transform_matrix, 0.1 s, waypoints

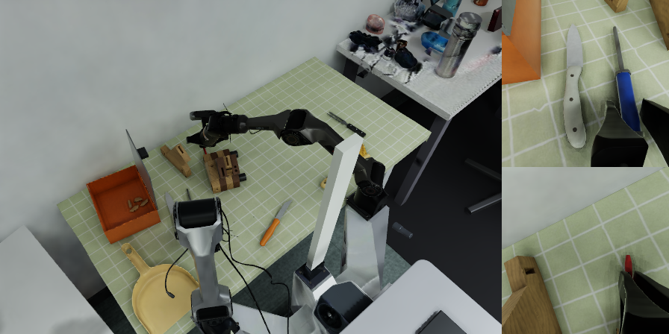R 528 -43 27, 50 -2 -87, -38 -90 -20, 6. L 285 161 19, 68 -25 -69, -35 -94 0, 32. Camera -321 443 1147, 47 -39 -79, -64 -77 0
right matrix: 0.778 -0.379 0.501 0.528 -0.429 -0.903 -0.018 -0.043 0.460 -0.201 -0.865 0.027; gripper: 0.006
left matrix: 0.642 -0.348 0.683 0.285 -0.241 -0.937 -0.251 0.161 0.728 -0.003 -0.686 0.019; gripper: 0.032

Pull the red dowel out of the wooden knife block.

right matrix: 0.770 -0.373 0.517 0.540 -0.446 -0.895 0.019 -0.048 0.456 -0.245 -0.856 0.027; gripper: 0.000
left matrix: 0.647 -0.346 0.679 0.286 -0.244 -0.938 -0.246 0.160 0.723 -0.007 -0.691 0.020
